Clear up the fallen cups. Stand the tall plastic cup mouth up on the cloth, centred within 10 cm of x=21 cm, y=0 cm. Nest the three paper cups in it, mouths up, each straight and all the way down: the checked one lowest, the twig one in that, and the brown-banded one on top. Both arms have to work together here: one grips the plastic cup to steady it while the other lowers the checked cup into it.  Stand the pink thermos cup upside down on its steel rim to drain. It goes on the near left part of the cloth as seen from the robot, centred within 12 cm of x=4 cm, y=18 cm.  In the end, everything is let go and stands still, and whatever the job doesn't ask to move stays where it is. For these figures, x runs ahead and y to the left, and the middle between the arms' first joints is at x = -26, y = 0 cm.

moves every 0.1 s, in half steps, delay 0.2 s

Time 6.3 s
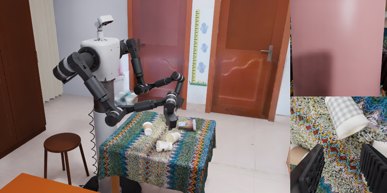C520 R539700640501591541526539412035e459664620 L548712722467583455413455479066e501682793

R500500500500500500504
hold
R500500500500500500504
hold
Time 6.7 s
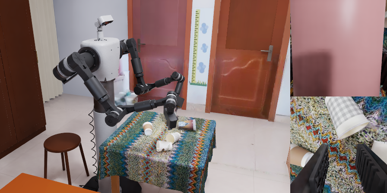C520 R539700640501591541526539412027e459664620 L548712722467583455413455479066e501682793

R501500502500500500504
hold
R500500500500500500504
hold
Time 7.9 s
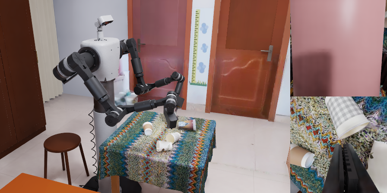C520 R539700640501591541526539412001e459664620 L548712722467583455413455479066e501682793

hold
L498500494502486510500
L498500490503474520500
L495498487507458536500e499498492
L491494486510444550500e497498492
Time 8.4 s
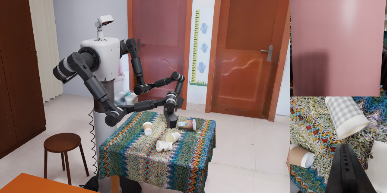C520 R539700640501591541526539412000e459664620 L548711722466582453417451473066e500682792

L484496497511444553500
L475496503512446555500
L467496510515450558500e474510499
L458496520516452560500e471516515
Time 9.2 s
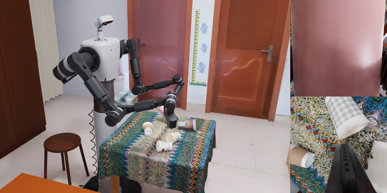C520 R539700640501591541526539412000e459664620 L536710726451560437514434426066e490685789

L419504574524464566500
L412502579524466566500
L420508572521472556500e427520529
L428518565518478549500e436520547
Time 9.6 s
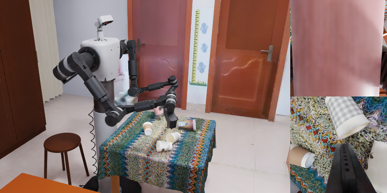C520 R539700640501591541526539412000e459664620 L523709737445547431557461427066e479689791

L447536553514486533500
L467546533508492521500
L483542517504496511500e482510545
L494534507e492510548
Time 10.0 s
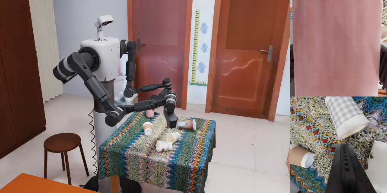C520 R539700640501591541526539412000e459664620 L508712750441536428576495436066e465693797

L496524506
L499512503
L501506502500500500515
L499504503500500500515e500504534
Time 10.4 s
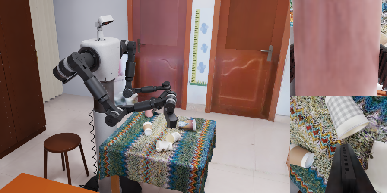C520 R539700640501591541526539412000e459664620 L506719752442535427578499438066e463694804

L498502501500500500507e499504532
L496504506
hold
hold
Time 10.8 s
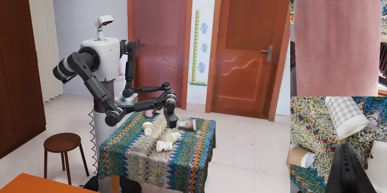C520 R539700640501591541526539412000e459664620 L506720752442534427578499438080e464695808

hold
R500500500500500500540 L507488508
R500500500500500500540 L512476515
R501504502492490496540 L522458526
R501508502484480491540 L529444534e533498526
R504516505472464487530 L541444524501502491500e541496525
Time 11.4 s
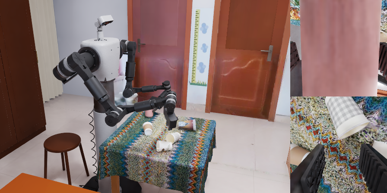C520 R539700641500592540527538412042e459664620 L507716754441534427578500437080e465694809

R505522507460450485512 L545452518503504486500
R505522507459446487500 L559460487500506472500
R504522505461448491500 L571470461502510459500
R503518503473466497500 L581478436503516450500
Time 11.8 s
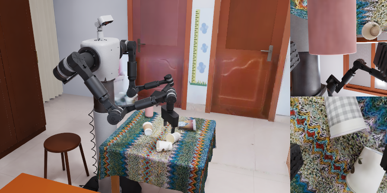C520 R539704642501598519556515418079e459664620 L516706758443539428577495436080e474693811

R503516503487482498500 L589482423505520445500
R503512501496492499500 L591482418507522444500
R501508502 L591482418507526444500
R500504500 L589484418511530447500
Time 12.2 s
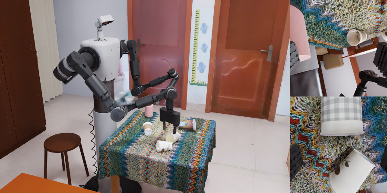C520 R540708642501600503573501431079e460662619 L533702745453561436562470427080e489689807

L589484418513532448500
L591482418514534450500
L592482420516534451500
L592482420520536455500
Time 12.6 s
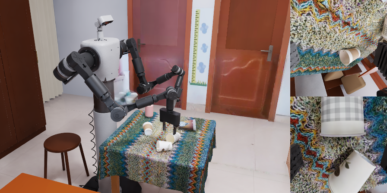C520 R540709642501600503573501431079e460662619 L552700728469581450529458414080e508679801

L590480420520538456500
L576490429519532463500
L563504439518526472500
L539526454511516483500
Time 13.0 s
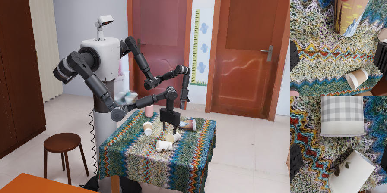C520 R540709642501600503573501432079e460662619 L571697712487594468492467406080e525665792

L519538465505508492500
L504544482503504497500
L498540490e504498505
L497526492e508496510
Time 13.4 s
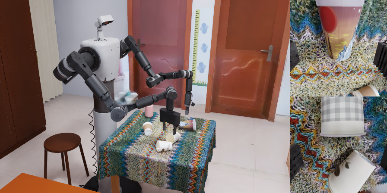C520 R540709642501600503573501432079e460662619 L578703703495597476479475405080e529657785

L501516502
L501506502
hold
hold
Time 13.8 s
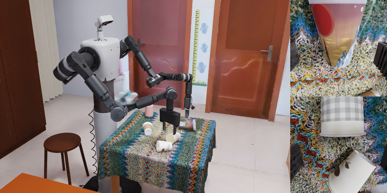C520 R540709642501600503573501432079e460662619 L578708701495597476478476406080e530657785

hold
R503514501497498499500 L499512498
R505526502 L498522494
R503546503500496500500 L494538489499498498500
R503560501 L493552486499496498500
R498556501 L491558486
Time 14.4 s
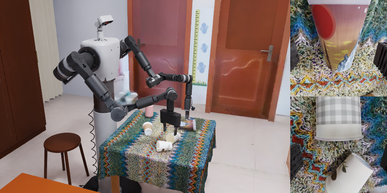C520 R542712642503600501574499433079e460662619 L578711701496597476479476405080e529657785

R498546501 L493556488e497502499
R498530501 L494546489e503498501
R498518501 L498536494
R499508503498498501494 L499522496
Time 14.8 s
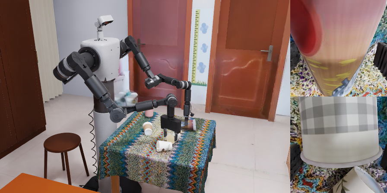C520 R542721642503600501574499433079e458664620 L577721697497597475480475405080e527659784

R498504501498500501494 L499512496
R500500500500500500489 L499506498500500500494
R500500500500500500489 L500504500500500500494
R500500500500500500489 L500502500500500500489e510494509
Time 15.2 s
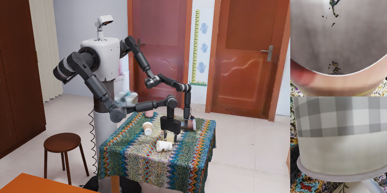C520 R542724642502600501575499434074e458664620 L577727697496597476480476405079e527659784

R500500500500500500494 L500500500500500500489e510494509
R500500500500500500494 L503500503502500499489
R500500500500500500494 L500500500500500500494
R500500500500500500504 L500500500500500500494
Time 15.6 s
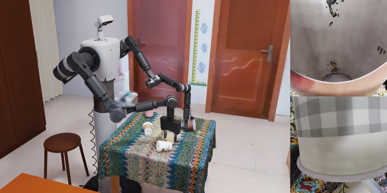C520 R542724642502600501575499434073e458664620 L576727696496597475480475405070e528658784

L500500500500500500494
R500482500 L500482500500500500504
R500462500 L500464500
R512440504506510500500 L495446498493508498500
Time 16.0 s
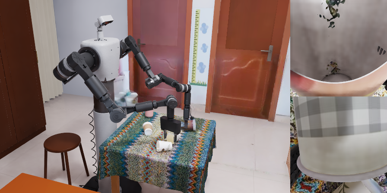C520 R542723642502600501575499434073e458664620 L576727697496597476480476405070e528658784

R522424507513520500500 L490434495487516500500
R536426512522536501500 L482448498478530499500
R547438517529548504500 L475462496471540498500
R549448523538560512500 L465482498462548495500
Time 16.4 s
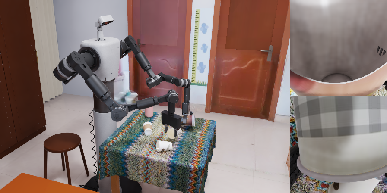C520 R543712643501600507567504426073e461661621 L574716695494595470470469410070e529658788

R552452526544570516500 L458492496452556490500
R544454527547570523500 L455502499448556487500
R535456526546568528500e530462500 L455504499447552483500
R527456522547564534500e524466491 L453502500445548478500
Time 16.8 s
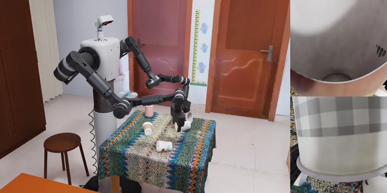C520 R553702648501594534524533409073e468653625 L565711693482582446436448443070e527665800

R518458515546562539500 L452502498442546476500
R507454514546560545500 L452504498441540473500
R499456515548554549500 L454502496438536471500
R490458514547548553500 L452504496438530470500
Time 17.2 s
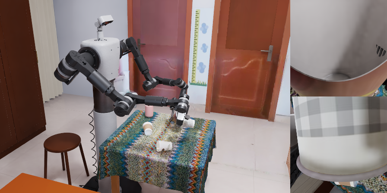C520 R558693652502578563468560427073e473647625 L555709691469558424414450497070e520673810

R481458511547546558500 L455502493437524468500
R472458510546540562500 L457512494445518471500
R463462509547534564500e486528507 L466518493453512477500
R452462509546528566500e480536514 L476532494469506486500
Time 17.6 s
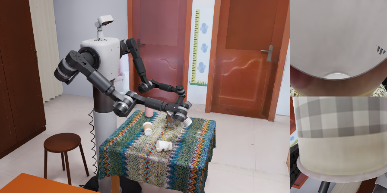C520 R556682655502553585422554468073e474646626 L546709690461528412408482535070e510680811

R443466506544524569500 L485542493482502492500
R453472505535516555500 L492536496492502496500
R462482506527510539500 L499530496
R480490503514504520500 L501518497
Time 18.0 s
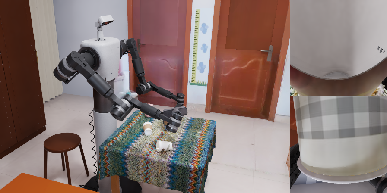C520 R545674656502524597401514498073e471652629 L541717690459514410409500541070e505682805

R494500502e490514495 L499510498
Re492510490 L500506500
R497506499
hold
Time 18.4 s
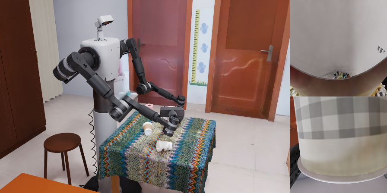C520 R542671657502514599400501502073e469654633 L541719689458513410409500542070e506681803

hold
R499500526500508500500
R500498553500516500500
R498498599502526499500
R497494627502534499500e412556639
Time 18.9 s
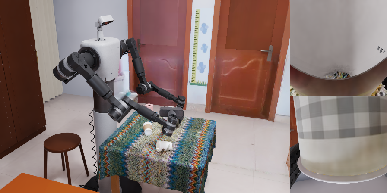C520 R542671660506516599400500506073e466657637 L541719689458513410409500542070e506681803

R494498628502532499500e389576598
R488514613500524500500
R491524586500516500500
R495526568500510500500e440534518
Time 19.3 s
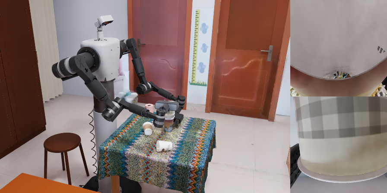C520 R544670682530515594405501530073e451668659 L541719689458513410409500542070e506681803

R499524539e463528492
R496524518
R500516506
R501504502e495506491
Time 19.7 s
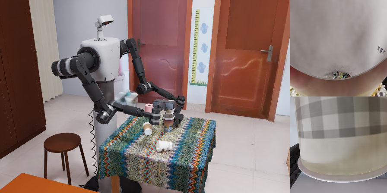C520 R543673694536514592407502536073e440674663 L541719689458513410409500542070e506681803

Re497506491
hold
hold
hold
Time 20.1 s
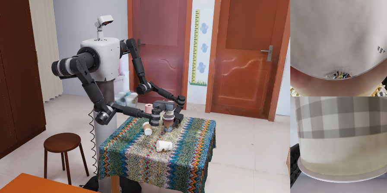C520 R543675694536515592407501536073e439676661 L541719689458513410409500542070e506681803

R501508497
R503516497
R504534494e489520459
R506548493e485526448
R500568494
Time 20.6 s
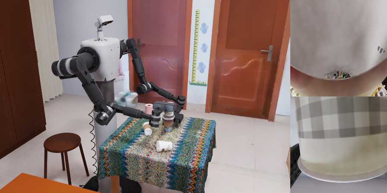C520 R544678694536514592407501536073e438676660 L541719689458513410409500542070e506681803

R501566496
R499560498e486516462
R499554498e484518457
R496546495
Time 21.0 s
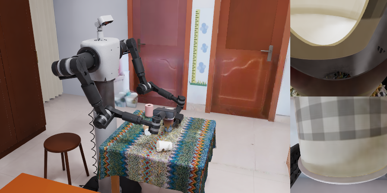C520 R544690694536514592407500536073e436680653 L541719689459513410409500542070e506681803

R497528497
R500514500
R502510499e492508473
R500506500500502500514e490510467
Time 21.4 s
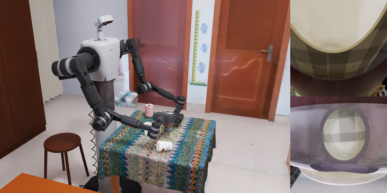C520 R544698694536515592407500536073e434682647 L542719689459512410409500541070e506681803

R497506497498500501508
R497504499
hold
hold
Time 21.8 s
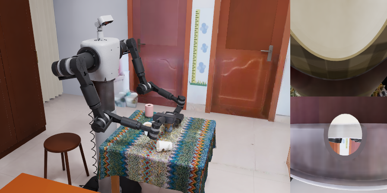C520 R544699693537514592407500537080e433683643 L542719689459513410409500541070e506681803

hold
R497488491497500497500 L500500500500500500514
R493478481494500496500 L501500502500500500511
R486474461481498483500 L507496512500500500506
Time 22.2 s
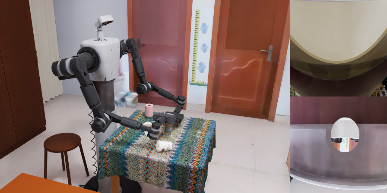C520 R544698693537514592407500537080e433683643 L542719689459513410409500541072e506681803

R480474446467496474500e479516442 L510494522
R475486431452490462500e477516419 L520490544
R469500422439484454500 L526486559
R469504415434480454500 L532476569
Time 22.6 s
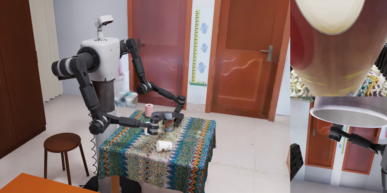C520 R541693685537525589408520532080e430685635 L542719693458513410409500542080e507681805

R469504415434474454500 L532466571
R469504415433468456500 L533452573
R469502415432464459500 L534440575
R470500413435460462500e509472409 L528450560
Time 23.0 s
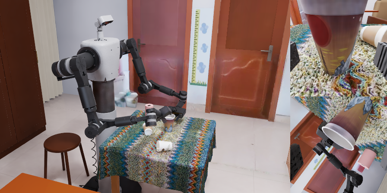C520 R534694668536553577419559497080e427685616 L548712706458513410409500542080e508681814

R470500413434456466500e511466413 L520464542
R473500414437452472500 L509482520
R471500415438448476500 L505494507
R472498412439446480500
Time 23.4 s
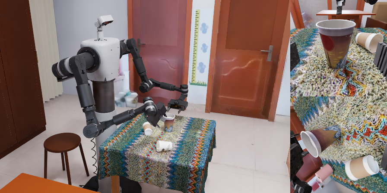C520 R528695653533574559443565451080e428681599 L553704716458513410409500542080e509681822

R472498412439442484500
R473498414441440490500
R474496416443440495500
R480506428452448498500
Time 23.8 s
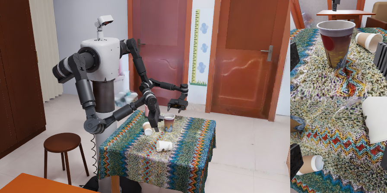C520 R520696634524592531488534407080e433668580 L553703717459513410409501542080e509680823

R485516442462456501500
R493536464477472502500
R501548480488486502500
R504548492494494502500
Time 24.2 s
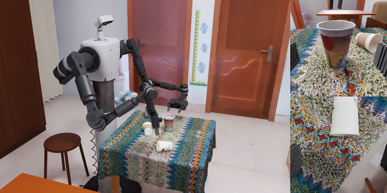C520 R517698620519598508524503403080e436659571 L553703717459513410409501542080e509680823

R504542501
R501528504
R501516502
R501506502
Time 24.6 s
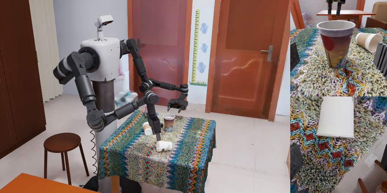C520 R518706618518598504528499404080e435659571 L553703717459513410409501542080e509680823

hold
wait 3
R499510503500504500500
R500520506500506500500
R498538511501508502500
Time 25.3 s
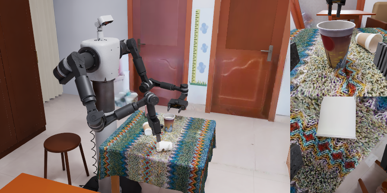C520 R518708618518598504528499404080e435660572 L553703717459513410409501542080e509680823

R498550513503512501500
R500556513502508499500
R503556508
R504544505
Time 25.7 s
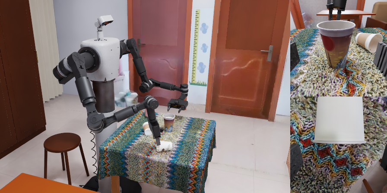C520 R518714620519598504522500402080e433663574 L553703717459513410409500542080e509680823

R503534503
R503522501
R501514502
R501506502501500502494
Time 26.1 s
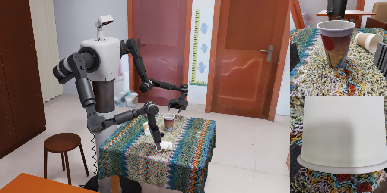C520 R520724621519598504521500402080e432666577 L553703717459513410409500542080e509680823

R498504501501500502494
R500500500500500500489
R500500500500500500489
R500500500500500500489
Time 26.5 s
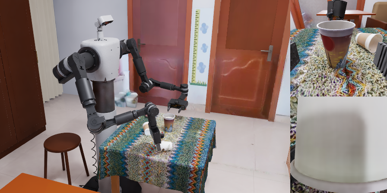C520 R520726621518598504520500402074e432667578 L553703717459513410409500542080e509680823

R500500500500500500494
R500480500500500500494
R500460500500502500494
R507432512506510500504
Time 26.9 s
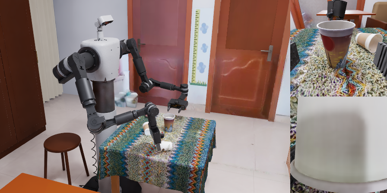C520 R519725621518598504521500402073e432667578 L553703717459513410409500542080e509680823

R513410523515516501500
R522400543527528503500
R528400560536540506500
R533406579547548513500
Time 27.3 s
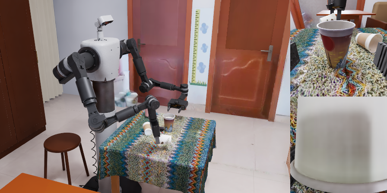C520 R519712625516598510511509401073e436665579 L553703717459513410409500542080e509680823

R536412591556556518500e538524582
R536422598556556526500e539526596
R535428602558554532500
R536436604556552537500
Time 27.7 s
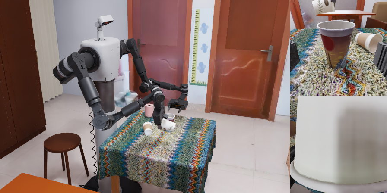C520 R527692641515591538470541414073e444666590 L553703717459513410409500542080e509680823

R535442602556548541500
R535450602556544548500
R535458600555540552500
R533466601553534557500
